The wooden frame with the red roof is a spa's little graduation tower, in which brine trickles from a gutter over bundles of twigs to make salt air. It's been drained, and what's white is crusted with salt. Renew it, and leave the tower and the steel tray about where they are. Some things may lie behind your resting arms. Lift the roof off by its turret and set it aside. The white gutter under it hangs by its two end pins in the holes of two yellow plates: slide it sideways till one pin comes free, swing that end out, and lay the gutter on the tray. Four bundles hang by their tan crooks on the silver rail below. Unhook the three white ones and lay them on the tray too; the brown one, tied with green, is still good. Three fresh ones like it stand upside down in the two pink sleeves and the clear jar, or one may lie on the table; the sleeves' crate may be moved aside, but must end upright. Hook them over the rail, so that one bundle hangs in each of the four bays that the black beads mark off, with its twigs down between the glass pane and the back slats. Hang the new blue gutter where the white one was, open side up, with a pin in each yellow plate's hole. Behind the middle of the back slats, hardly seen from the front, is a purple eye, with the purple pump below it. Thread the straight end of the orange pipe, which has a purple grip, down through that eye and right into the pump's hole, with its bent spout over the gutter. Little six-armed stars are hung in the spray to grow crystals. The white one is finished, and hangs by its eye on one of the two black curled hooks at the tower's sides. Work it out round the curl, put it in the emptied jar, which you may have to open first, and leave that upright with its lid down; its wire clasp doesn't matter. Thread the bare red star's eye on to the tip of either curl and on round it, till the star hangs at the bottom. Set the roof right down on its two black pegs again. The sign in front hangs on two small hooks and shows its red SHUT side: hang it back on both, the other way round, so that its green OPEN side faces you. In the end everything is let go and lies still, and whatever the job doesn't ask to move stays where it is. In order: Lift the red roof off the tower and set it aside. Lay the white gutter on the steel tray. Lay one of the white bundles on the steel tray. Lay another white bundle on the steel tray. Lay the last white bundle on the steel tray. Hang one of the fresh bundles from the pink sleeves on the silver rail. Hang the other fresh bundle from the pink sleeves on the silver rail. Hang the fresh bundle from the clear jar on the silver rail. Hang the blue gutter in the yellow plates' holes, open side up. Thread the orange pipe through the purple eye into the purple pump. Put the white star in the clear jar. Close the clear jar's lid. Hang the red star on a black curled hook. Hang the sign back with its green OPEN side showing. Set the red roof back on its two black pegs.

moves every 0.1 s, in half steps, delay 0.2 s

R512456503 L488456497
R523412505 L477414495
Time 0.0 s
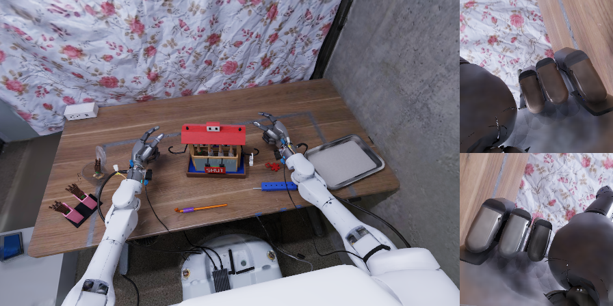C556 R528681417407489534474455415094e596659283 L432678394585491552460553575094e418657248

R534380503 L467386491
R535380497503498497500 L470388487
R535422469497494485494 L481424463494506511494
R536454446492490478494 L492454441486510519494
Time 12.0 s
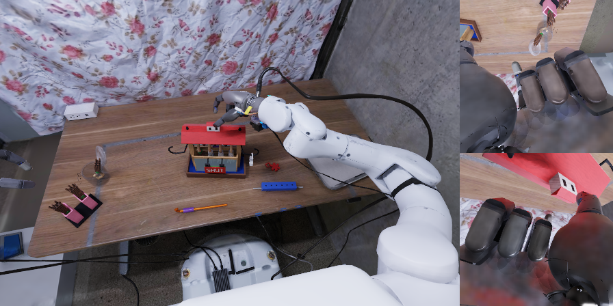C556 R489643383450586501499500400049e606621317 L386613309537593499433527569060e395598191

R490520500
R490522498
R491520496
R490516498
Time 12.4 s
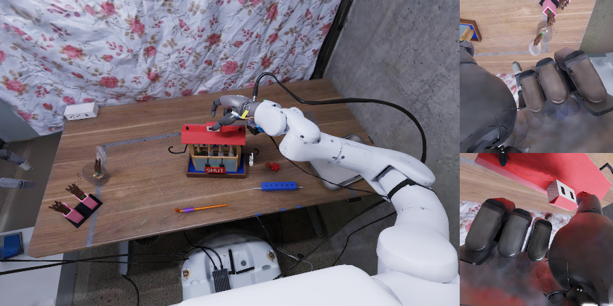C556 R487646383450587501499500400049e604623317 L386613309537593499433527569060e395598191

R490518498
R492518498
R494514499
R497508497
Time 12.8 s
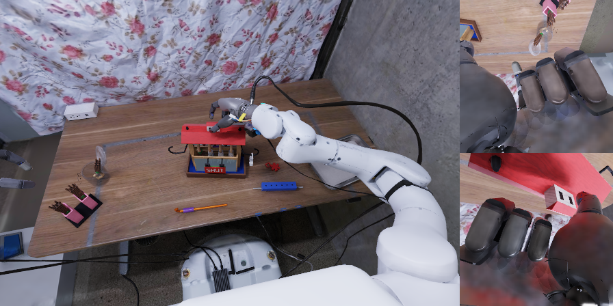C556 R485649383450587501499500400049e603624317 L386613309537593499433527569060e395598191

hold
hold
hold
R498502500500500498460
R498502498500500498460
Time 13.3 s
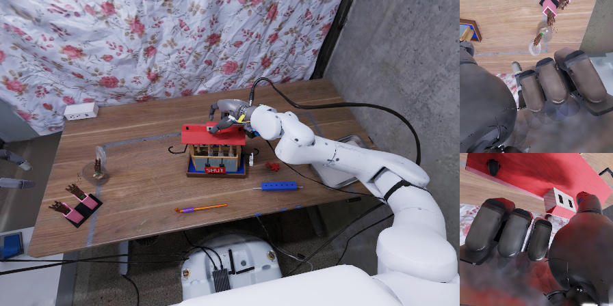C556 R485650383450587500499500400049e603624317 L386613309537593499433527569060e395598191

R498500498500500500483
R500498500500500500486
R500498502500502500486
R500498502500502500486
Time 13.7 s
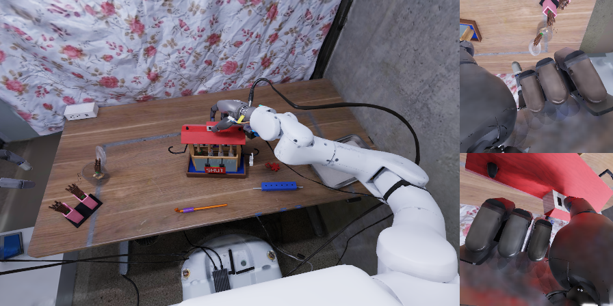C556 R485650383450587500499500400017e603624318 L386613309537593499433527569060e395598191

hold
hold
hold
hold
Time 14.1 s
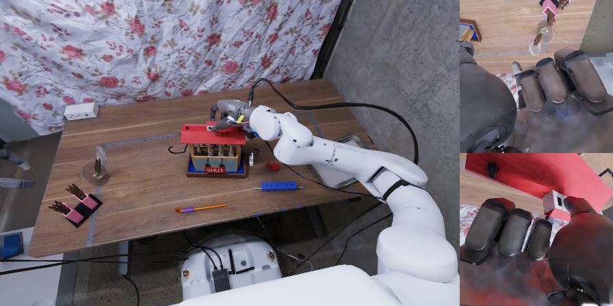C556 R485650383451587501498500400017e602624318 L386613309537593499433527569060e395598191

R500488500
R500476500
R500458500
R498446502
R510432512
R518424522
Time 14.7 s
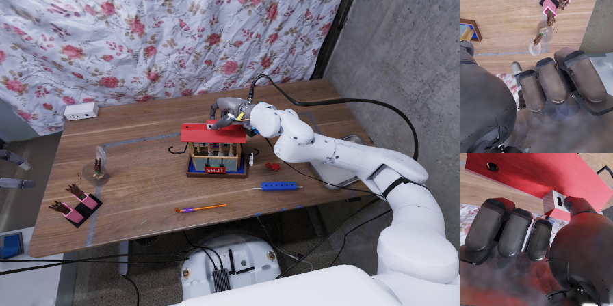C556 R485645383451587500498499400017e602621319 L386613309537593499433527569060e395598191

R538442543504498501490
R549466556504496501490
R563486561
R543494540
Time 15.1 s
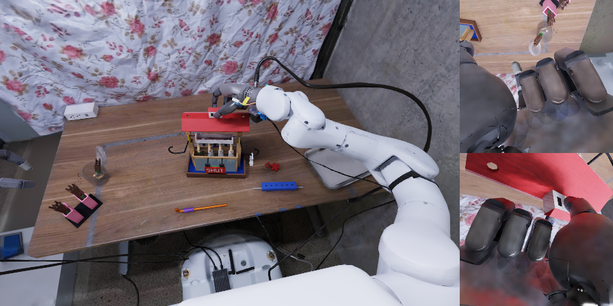C556 R490635389451587500501500400017e605616320 L386613309537593499433527569060e395598191

R539508537500500500490
R545518540500496500490
R560526554498498500490
R541516537
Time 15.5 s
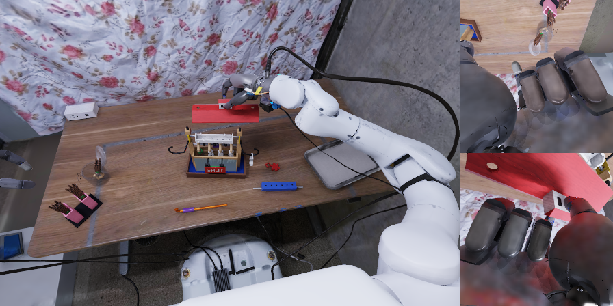C556 R498636396451587499503501400017e610614317 L386613309537593499433527569060e395598191

R536528532
R536540532500498500490
R548554541500498500490
R533536528
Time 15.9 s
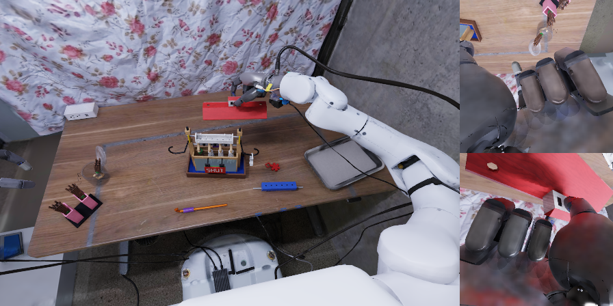C556 R505641404450587498504501400017e613614314 L386613309537593499433527569060e395598191

R529542525
R529550527500498500490
R538566533
R526548520
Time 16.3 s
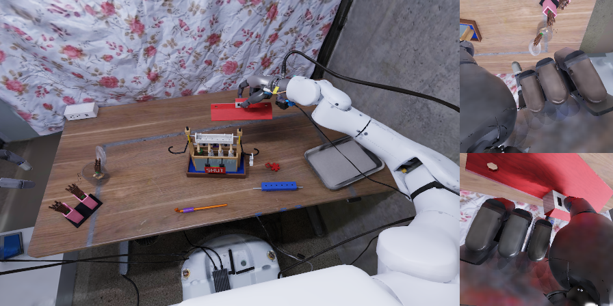C556 R511649410450587498506501400017e615616312 L386613309537593499433527569060e395598191

R523546517498500500490
R520554521
R531570527498498502490
R521550515
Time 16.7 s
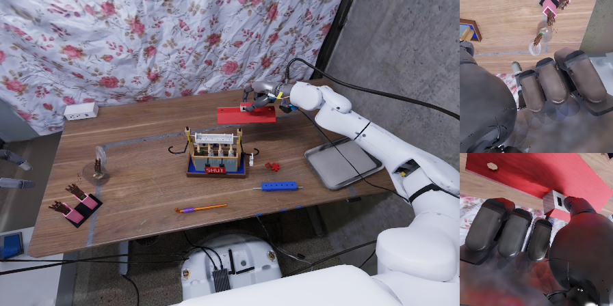C556 R516658414450587498506501400017e614618312 L386613309537593499433527569060e395598191

R521550517
R520554521
R528570522
R520550512
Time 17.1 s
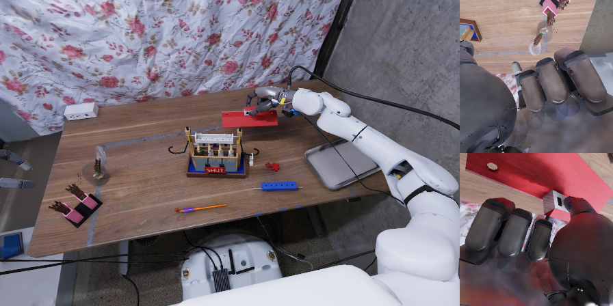C556 R520668418450586497507501400017e612621312 L386613309537593499433527569060e395598191

R518550512
R517556518
R524572522
R517548514
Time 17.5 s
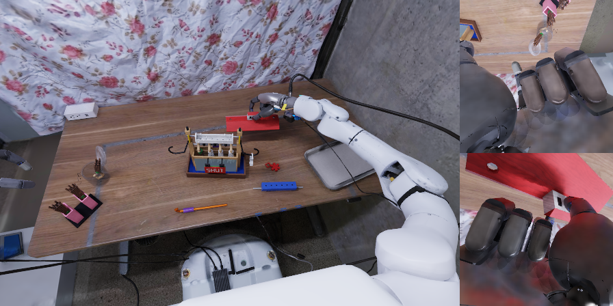C556 R524679422450586497507501400017e609624313 L386613309537593499433527569060e395598191

R517546514
R518552520
R522564521
R517544514
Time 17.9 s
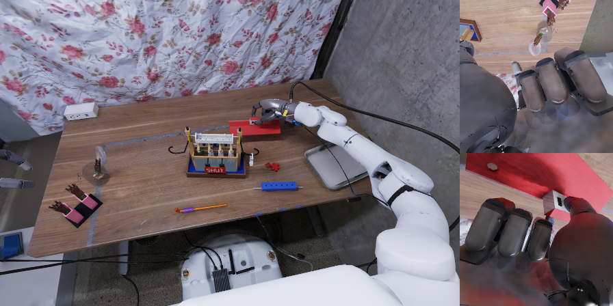C556 R528690425450586497508500400017e604627315 L386613309537593499433527569060e395598191

R508534510
R504530509
R503534505
R505528505
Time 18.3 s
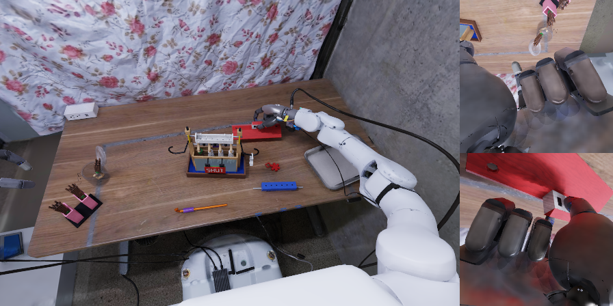C556 R530699427450587496507500400017e598629318 L386613309537593499433527569060e395598191

R503520505
R501512504
R500510502
R500510502
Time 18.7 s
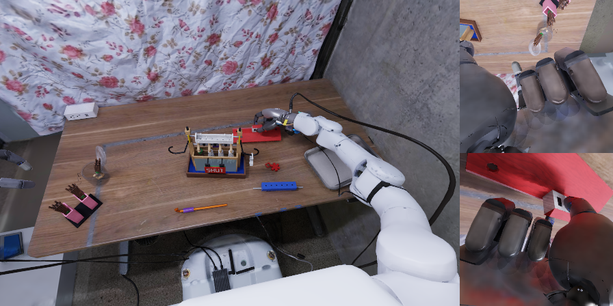C556 R531704427450587496507500400017e593630319 L386613309537593499433527569060e395598191

R500512500
R500512502
R500508502
hold
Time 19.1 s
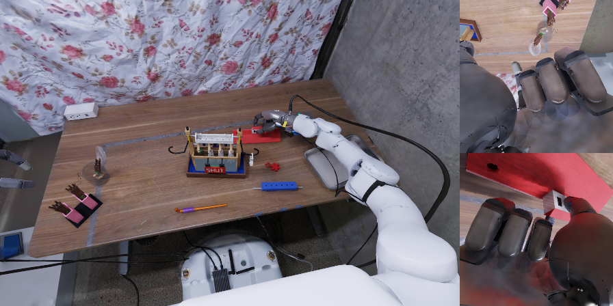C556 R531707428450586496507500400017e590631320 L386613309537593499433527569060e395598191

hold
R502502498
R502502498
hold
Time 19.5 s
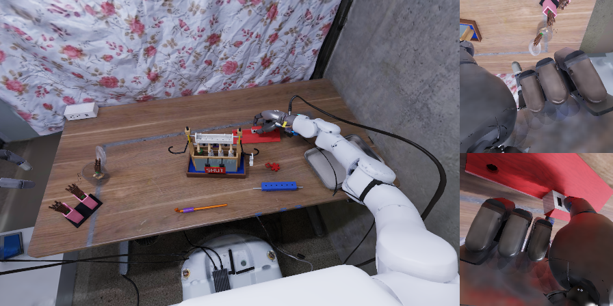C556 R530707428450586497507500400017e589631321 L386613309537593499433527569060e395598191

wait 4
R500502498500500498514
hold
hold
R498502498500500502492
R498500500500500502491
hold
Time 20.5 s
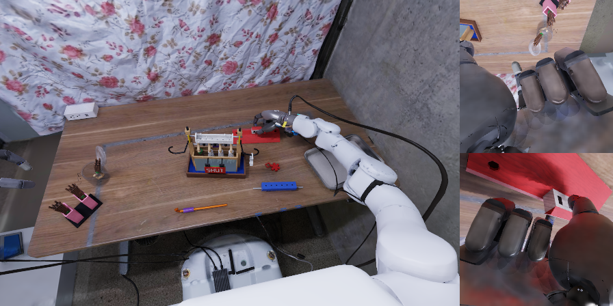C556 R531707428450587497507500400023e590631320 L386613309537593499433527569060e395598191

hold
hold
hold
R500500500500500500517
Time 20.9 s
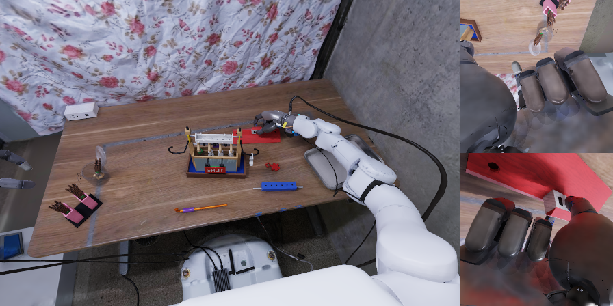C556 R531707428450587497507500400019e589631320 L386613309537593499433527569060e395598191

R500500500500500500517
R500500500500500500508
hold
hold
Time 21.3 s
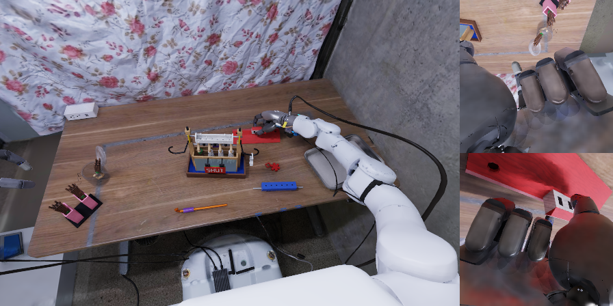C556 R531707428450587497507500400032e589631320 L386613309537593499433527569060e395598191

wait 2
R510480502500500500510
R522462503500500500510
R519428498501502494506
R510408490501502486500
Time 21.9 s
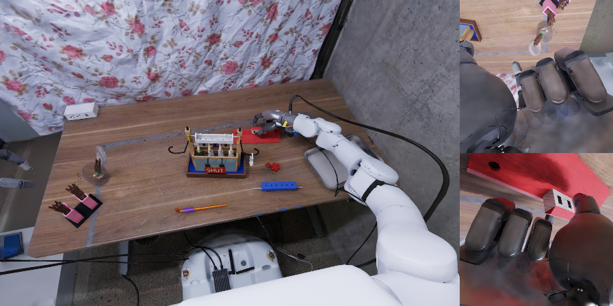C556 R532704428450587496507500400041e594629319 L386613309537593499433527569060e395598191

R473394472503500478500
R448396464504502472500
R428400454504500474505
R425400451504500474505
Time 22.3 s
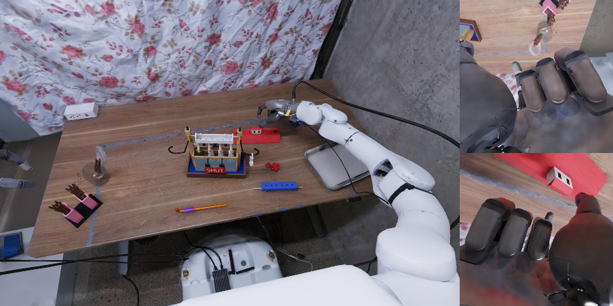C556 R532688424465594497502498400043e606624316 L386613309537593499433527569060e395598191

R425408447503500476505
R419416441504500480500
R422436444503498484500
R430452446501498488500
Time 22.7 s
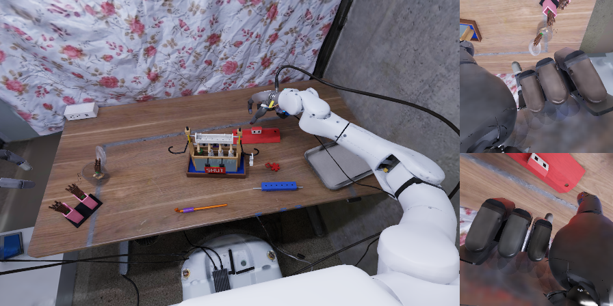C556 R520671415483599499499499400049e606619318 L386613309537593499433527569060e395598191

R441460452500500490500
R441462450502498492500
R440466448502498492500
R442470449500498492500
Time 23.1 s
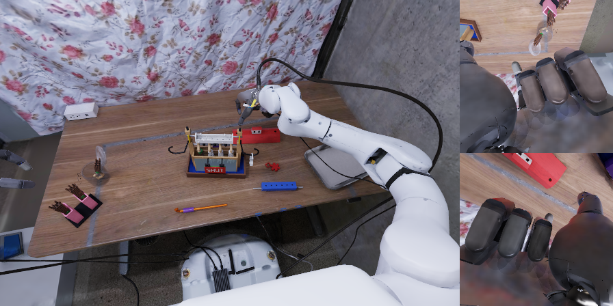C556 R508663405491600500499499400049e599616324 L386613309537593499433527569060e395598191

R440476446501498494500
R442478447501498496500
R446484447499498496500
R462488465
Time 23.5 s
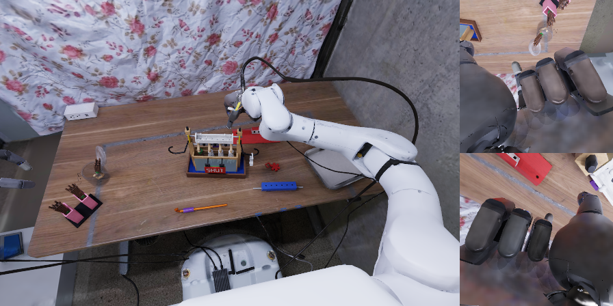C556 R498659395496600499498499400049e592613328 L386613309537593499433527569060e395598191

R469490473
R473492474500500498500
R473490472
R476490476500498498500
